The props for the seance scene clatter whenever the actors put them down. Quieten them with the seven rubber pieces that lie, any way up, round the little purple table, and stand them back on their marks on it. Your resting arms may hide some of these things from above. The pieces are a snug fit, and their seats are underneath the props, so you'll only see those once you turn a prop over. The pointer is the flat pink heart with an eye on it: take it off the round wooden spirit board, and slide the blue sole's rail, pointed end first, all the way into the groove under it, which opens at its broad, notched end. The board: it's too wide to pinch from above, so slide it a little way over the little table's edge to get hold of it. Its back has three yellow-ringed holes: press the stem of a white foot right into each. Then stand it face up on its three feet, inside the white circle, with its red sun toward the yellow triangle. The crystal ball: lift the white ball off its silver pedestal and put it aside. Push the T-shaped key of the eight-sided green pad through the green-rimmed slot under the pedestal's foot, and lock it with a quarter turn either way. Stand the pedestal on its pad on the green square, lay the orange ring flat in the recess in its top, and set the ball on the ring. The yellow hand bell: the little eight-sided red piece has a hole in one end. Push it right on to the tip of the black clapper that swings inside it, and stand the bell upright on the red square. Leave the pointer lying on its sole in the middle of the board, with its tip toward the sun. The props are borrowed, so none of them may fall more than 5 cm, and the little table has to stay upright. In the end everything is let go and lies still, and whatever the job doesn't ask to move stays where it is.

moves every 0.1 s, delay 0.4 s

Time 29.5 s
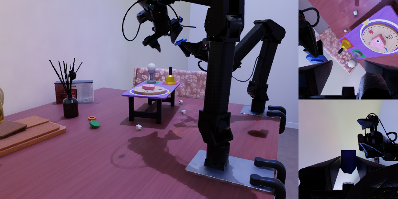C514 R529505507412461474534486407032 L515508492519570569419550471062

R503492503498501503490 L477550517492493524507
R502492503498501503490 L486549531496494523507
R502492503498501503490 L492546541500493520500
R501495502 L493543544503491518500
R501498502 L492534538504493512500
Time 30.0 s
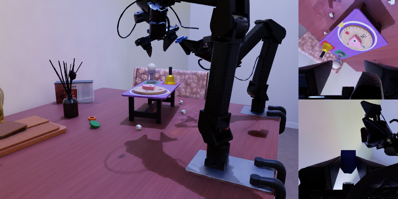C514 R530503507413459473535486408032 L506518487496579561412526461063

L490528531503494508500
L489518520502495504500
L492513512501497502500
L495506505
L496503501
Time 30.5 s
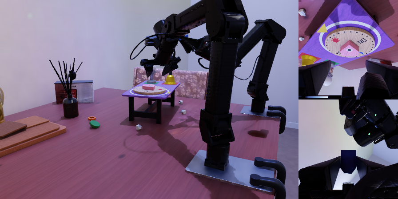C514 R530502507414457474535485408032 L505540504473576559410502456068

L497501500
L498502499
L498502499
L498502499
L498502499
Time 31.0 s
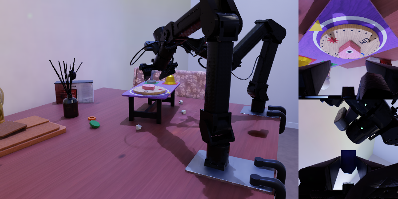C514 R531501508414456474535485408032 L503544509470574559411500454068

hold
hold
hold
hold
L498504503
L496507506
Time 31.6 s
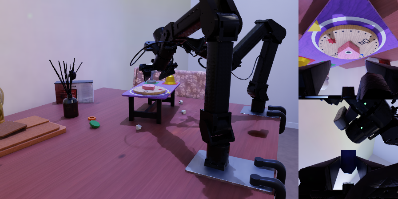C514 R531501508414456474535485408032 L502545509469575559412500453068

L494513511
L492516514
L492514513
L493509511
L496504508
L497502506
L499500504501501500460
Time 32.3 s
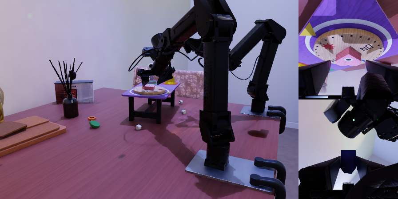C514 R531501508414456474535485407032 L500551513469575558412500453068

L500499502501501500460
L501499501500501500460
L501500501500501500460
L501500501500501500460
L501499501500501500460
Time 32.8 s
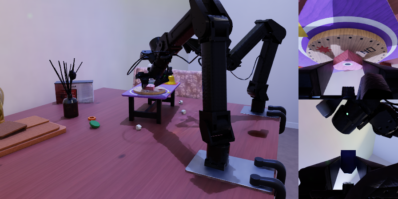C514 R531501508414456474535485407032 L498554515468574558412499452053

hold
hold
hold
hold
hold
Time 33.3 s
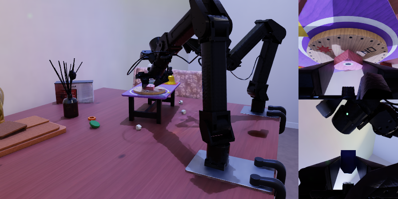C514 R531501508414456474535485407032 L498554515468574559412499452052

hold
L501494498
L502488497
L504475493501499499490
L506464490502497499490
L512457476506485493490
L518456463510475488490
L519462452515465484490
L519471447518460481490
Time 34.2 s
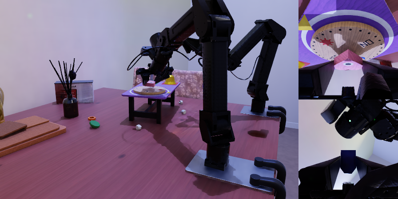C514 R531501508414456474535485407032 L499548514468574559412500452052

R496501498504500500490 L519475444521459480490
R492503495508500501490 L518472442524459480490
R479506487519501503490 L515472443525462480490
R469509480528502505490 L514475445525464480490
R458511470535502508490 L511481455521471483490
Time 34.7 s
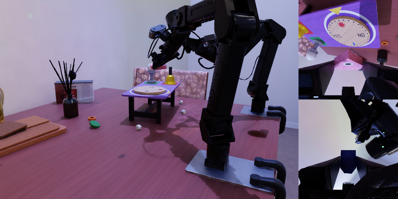C514 R530501508414456474535485407032 L508527495457569559443530423052

R450513463538502511490 L508485462518476485490
R451516454536503512490 L504489474513483490490
R456518448532504513490 L501492481509489494490
R466519447528504514490 L499497489504494497490
R474521449525505513490 L499499493501496499490
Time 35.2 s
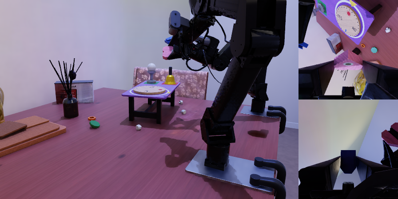C514 R516505499416461461533521408032 L516513472446560558498569427052

R488518459521505512490 L498500496
R499515467517505510490 L498500496
R506507482510504506490 L498500496
R509502493505503503490 L498499496
R504501500 L499500497
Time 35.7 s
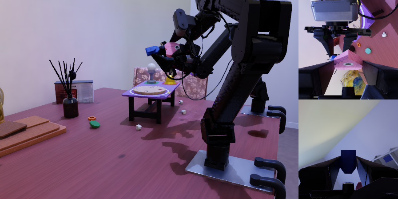C514 R499513474422466447520566427032 L518510467444559558513576436052

R501499501
hold
hold
hold
R503498501499500501490
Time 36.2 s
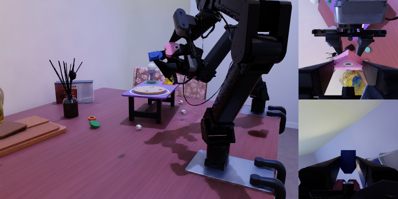C514 R502516467423467446513575436032 L517510466443559557513575436052

R507497500
R509496499
R509495499499499500490
R507497500
R505498500
R503499499
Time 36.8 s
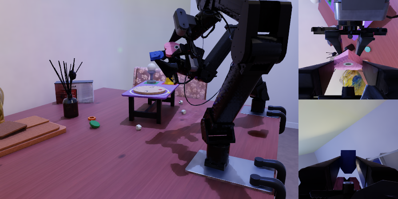C514 R503515467423466446512575435032 L517510466443559557513576436052

R502499499
R502499499
R503500499
R504500499
R505500499
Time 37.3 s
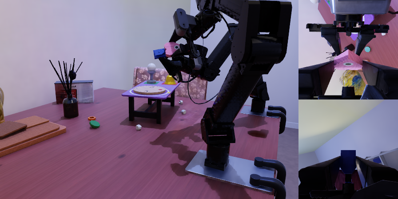C514 R506514467424466445513575435031 L517510466443559557513575436052

R506499500
R506499500
R505498500
R506499499
R504499499
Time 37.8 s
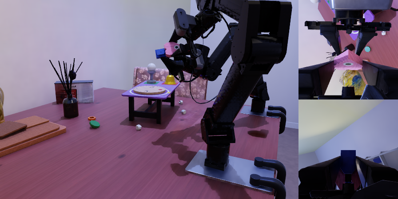C514 R508514467423466446513575435031 L517510466442559557513576436052

R503499498 L498499500
R502499499 L498499500
R502499498 L498499499
R501498498 L498499499
R501498499 L498499499
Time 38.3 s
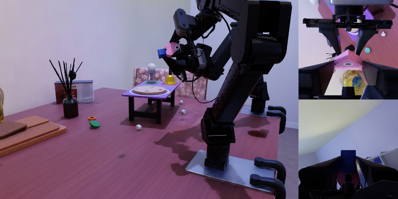C514 R510513467423466446513575435031 L518510466443559558513575436052

R502498499
R501499499
R501499499
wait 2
R503499499
R506498499
R508498499
R508498499
R507499500
R507499501
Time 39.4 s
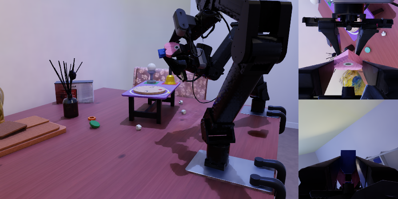C514 R510513467423466446513575435031 L517510466443559557514576436052

R507498500
R507498500
R507498500
R506498501
R506498501 L498500499
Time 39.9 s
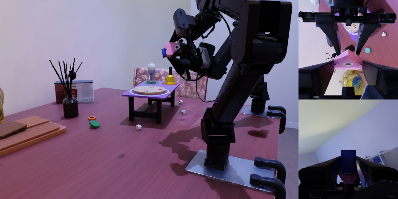C514 R513513467423466446513575435031 L518510466444559558513576436052

R506498500 L498500499
R507498500 L498499498
R507498500 L498499498
R506497500 L497499498
R506497500 L497499498
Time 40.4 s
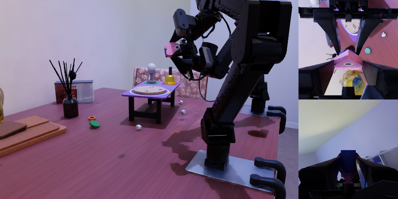C514 R516512468423467446513575435031 L518510467444559558513576436052

R505497500 L497499498
R504497500 L497499497
R503497500 L496499497
R503497499 L496499497
R503497499 L496499497
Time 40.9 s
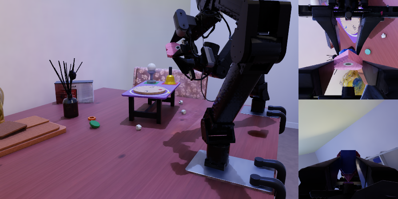C514 R517512468422467447513575435031 L519511467445559559513575436052

R503497500 L496499497
R503497500 L496499497
R503497499 L496499497
R503497499 L496499497
R503497499 L496499497
R503497500 L496499497
R503497500 L496499497
R503497499 L496499497
R503497499 L496499497
R503497499 L496499497
R500497499 L496499497
R498497499 L496499497
R496498499 L496499497
R496499499 L497499498
R498499498500499501516 L498500499
R500499498500499501516
R500500499500499501512
R497503502 L515504511503509494490
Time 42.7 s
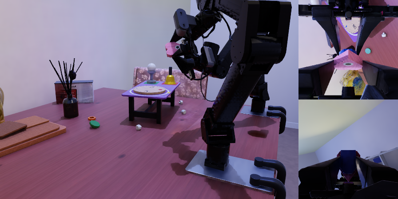C514 R517512468422467447513575435031 L518510466444559558513576436052

R495504503500502498500 L516504512503510493490
R495505502500502498500 L513503510502508494490
R496504502 L510502508501506496490
R497503501 L507501505501504497490
R499502501 L504500503501503498490
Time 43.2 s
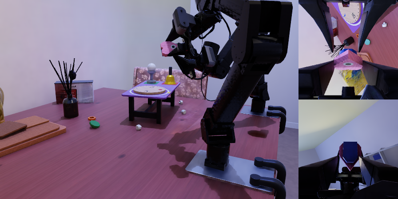C514 R518511466425464444512575435045 L514510464437557553514575436052

L503507503498503500490
L503514503495503502490
R504503504 L504535504486507505490
R507504508 L507553505478511507490
R514505516 L510572505470515508490
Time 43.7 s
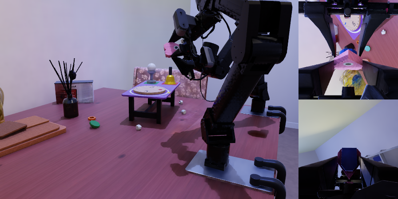C514 R517512467423466446512575435045 L517510466442558557513575435052

R519501524497498505500 L512584504465518509490
R518484517495498509487 L509564497471514506490
R515462506494497514485 L505540486476509503490
R513452500493496516486 L503531480477507502490
R513453499493496516486 L503532479477506501490
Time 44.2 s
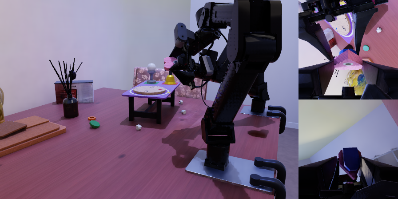C514 R517526472419478446520577439049 L518526471439560552498565424052

R513454498493495515490 L503533478477506501490
R513454499493495515490 L504533478477506501490
R513458498493495515490 L503535477477505500490
R512461497493496514490 L503537476476505500490
R511464498493497513490 L503538476476505500490
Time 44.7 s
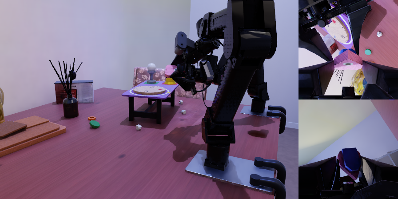C514 R518531476417482447521577440051 L519530474440559553491562422051

R509467500494498512490 L503539475476504499490
R509469500494498511490 L503540475476504499490
R509472499494498510490 L503542475476503499490
R508474499495498510490 L503543475476503498490
R508476500495498509490 L502544474475503498490
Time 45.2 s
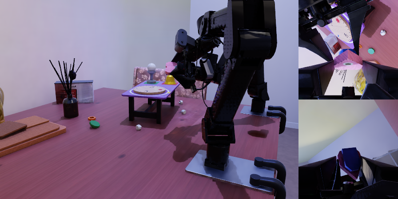C514 R518528476418479447520577439051 L519528475439557555489563423051

R507478499496498508490 L502545474475502497490
R507480499496498508490 L503547474475502497490
R507481499496498507490 L503547474475502497490
R507481499496498507490 L502548474475502497490
R507481499496498507490 L502548473475502497490
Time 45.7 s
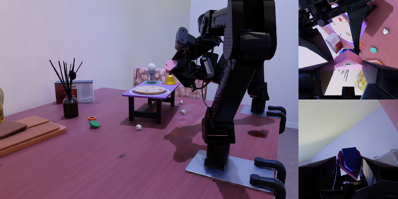C514 R519526477419477447518577438051 L519526476439555557487563424051

R507482499496498507490 L502547474475502497490
R507482499496499507490 L503548474475502497490
R507482499497499507490 L503548474475502497490
R506482499497499507490 L502548474475501497490
R506482500497499507490 L502548474474501497490
R506483499497499507490 L502548473474501497490
R506483499497499507490 L502549473475501496490
R506483499497499507490 L502549473475501496490
R506483499497499507490 L502549474474502496490
R506484499497499507490 L503549474474502496490
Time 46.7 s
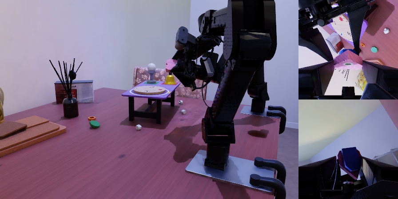C514 R519526477419476447518576438051 L519525476439555557486564424051

R506484499497499507490 L503549474475502496490
R506484499497499507490 L503550474475502496490
R506484499497499507490 L503550474474502496490
R506484499497499507490 L503550474474502496490
R506484499497499507490 L503550474474502496490
R506484499497499507490 L503550474474502496490
R500500500500500500490 L500500500500500500490
hold
R502501495 L500511497496500499490
R502514491503498496488 L501527494490500497490
R501518490503498495489 L501530493488500497490
R501518490503497495489 L501530493488500497490
R502518490503497495490 L501530493488500497490
R502519490504497495490 L502531493488501497490
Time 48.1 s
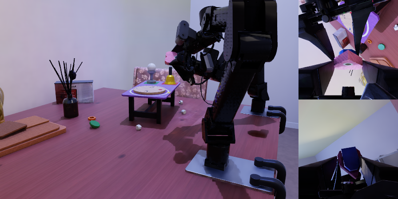C514 R518519478419470449513575435047 L518519477437548562485570430051

R502519490504497495490 L502531493488501497490
R505523494504497495514 L501525491488501496490
R508527499504497495500 L500519489487501496490
R513537507504497494493 L498512484486501497490
R514551513506497491485 L494505479486499499490
R496564532513505481481 L493518467480498502490
